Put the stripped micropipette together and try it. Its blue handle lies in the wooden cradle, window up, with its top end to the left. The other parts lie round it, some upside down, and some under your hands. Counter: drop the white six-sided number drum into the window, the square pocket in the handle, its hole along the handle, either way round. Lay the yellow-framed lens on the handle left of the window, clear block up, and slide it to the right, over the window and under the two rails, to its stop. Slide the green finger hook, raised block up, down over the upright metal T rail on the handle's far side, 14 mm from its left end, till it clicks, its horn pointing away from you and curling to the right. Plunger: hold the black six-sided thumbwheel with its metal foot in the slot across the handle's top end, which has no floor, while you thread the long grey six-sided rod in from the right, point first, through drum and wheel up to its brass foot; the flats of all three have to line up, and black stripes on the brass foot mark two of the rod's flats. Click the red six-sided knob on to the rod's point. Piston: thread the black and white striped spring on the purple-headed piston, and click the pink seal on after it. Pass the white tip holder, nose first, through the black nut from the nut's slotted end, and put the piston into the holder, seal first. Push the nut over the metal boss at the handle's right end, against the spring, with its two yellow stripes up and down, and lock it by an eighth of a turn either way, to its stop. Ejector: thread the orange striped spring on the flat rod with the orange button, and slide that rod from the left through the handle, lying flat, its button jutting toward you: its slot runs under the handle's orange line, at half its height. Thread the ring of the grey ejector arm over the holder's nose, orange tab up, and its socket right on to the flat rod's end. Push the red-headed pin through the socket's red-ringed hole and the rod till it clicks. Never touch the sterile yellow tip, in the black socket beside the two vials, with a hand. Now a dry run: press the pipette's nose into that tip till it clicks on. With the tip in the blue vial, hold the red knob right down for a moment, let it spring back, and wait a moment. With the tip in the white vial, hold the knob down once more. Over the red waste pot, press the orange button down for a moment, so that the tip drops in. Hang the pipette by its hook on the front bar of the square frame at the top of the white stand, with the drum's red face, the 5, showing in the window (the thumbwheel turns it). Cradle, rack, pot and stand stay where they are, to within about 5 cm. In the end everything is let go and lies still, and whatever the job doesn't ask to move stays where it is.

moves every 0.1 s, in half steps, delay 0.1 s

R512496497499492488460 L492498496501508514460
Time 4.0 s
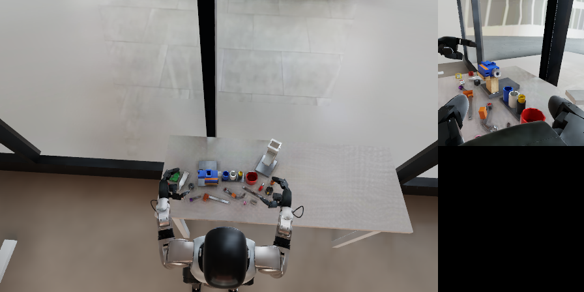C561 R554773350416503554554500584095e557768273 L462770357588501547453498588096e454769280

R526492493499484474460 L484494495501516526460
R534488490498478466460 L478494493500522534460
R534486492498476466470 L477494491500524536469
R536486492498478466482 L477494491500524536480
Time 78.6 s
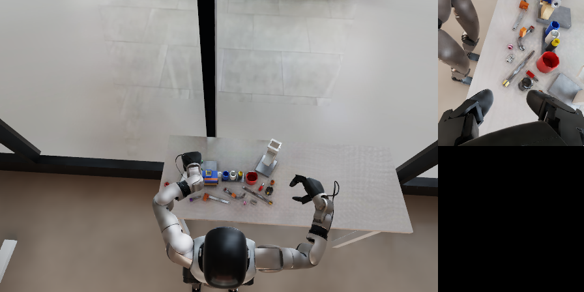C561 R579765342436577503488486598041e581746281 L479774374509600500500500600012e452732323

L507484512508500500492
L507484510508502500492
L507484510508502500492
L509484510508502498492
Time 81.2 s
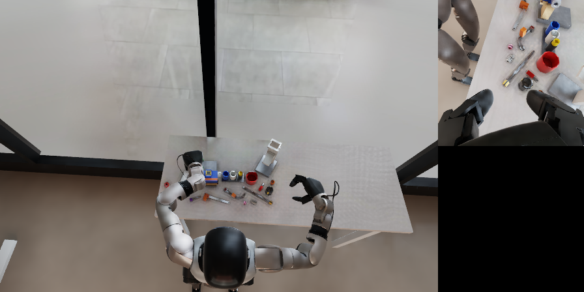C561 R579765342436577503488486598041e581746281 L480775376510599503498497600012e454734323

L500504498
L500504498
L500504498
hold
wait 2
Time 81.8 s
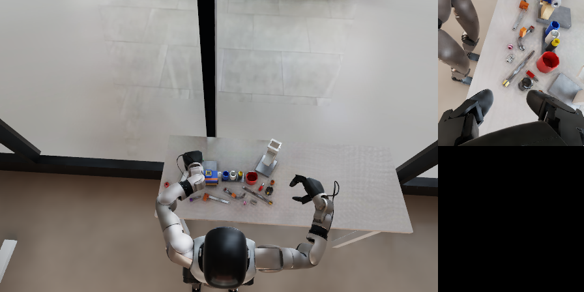C561 R579765342436577503488486598041e581746281 L480775376510599503498497600012e454735323

L502508500
L502514500
L500516502
L500516502
L500510500
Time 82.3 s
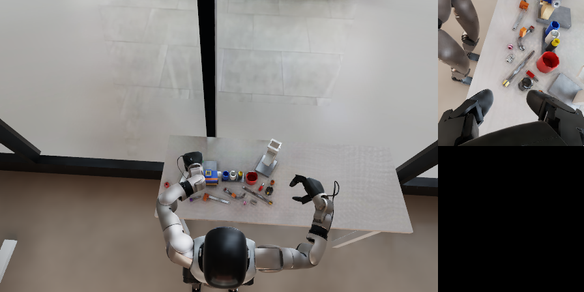C561 R579765342436577503488486598041e581746281 L480778376510599503498497600012e455736323

L500510500
L500512500
L500514500
L500512500
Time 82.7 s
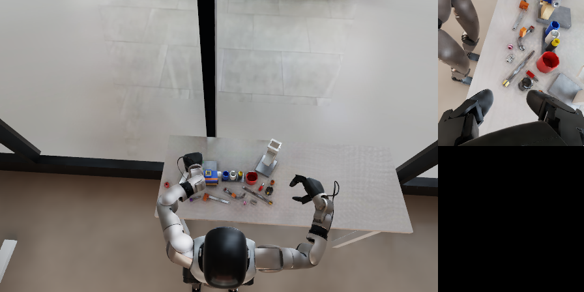C561 R579765342436577503488486598041e581746281 L480780376510599503498497600012e455737323

L500506500
L502506500
L500506498
L500506498
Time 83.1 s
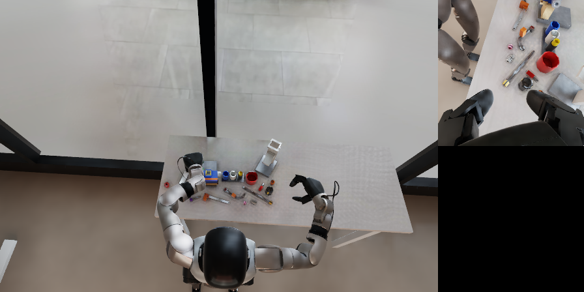C561 R579765342436577503488486598041e581746281 L480780376510599503498497600012e455737323

L502506498
L500506498
L500506498
L500506498
L500506498
L500506496
L500506496
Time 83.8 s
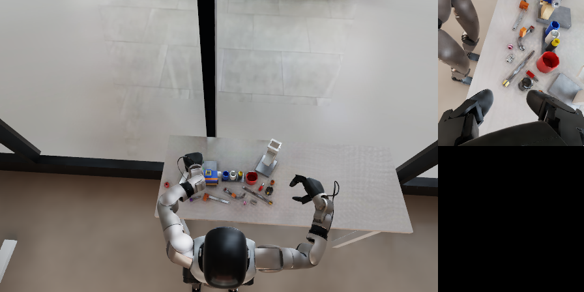C561 R579765342436577503488486598041e581746280 L480780377510599504498497600012e456738323

L502506496
L500506496
L500506496498500500515
L500506496498500500515
R492522500498512498490 L498496496498500500511
R484546499494522494490 L498482498498498500507
R478566499491532490493 L500464500500500500506
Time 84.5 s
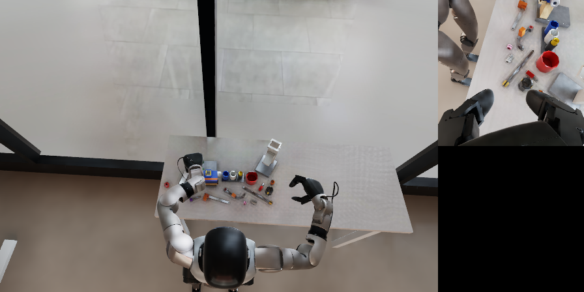C561 R579767342436577505491486599038e580747279 L480780376510599503498498600015e455737323

R474570501491538488500 L498450502500500500506
R484546503493526490500 L498462500500500500505
R484548501493526490500 L489468489504494494529
R484562499491532488500 L479468479505488488529
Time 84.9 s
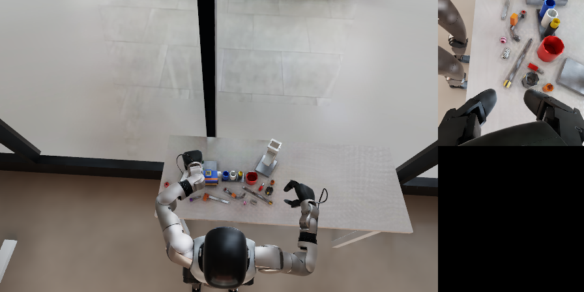C561 R574777342441579512509492599033e577753275 L479774376510599503498498600019e454734323

R486550499493524490500 L483470485505490488523
R488544499493522490500 L483500477507490486515
R488548499493524490500 L470528468509488481511
R482552497493526490500 L462534462511484479508
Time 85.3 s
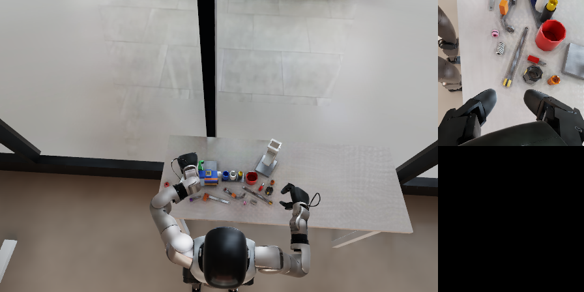C561 R571786342446582518524495597033e573757274 L475775371517598505491496599037e448736320

R484554497491526488500 L472534473515484477507
R484554499491526488500 L481542481517484477506
R484554501491526488500 L481548487515484479505
R486548501493522488500 L490546495515486479505
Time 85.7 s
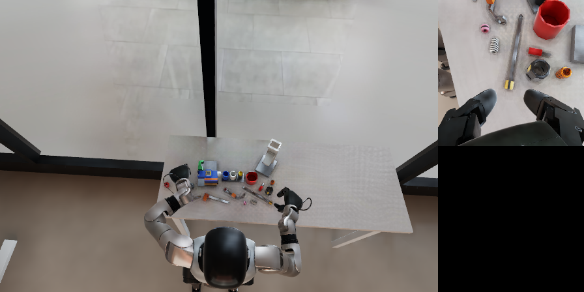C561 R567796343453585523542498591033e567763275 L468787364528595513477494597040e443748309

R490542501493518490500 L492544502515486481505
R490534501496514492500 L494540504513488485505
R490526503496512492500 L492530506511490489505
R492520502498508494500 L494522504508492492505
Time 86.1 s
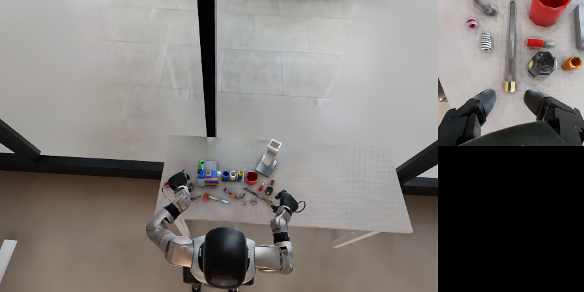C561 R566803343458587525552500585033e563765277 L467796363536591521469491594040e443755304

R494512500498502494500 L498518504506494494505
R494506500 L500516504506496494505
R492500500 L500514504506496494505
R494500502 L500514502504496496500
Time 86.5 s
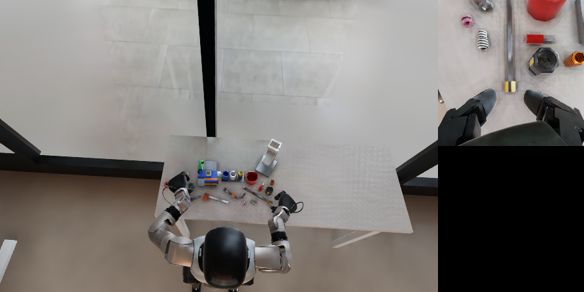C561 R566804343460588525554500584033e561766277 L467799363538589524465490593041e445757302

R492500502 L502512502504498496500
R492500502 L502514502504498496500
R494500502 L502512502504498496500
R496498502 L502506502
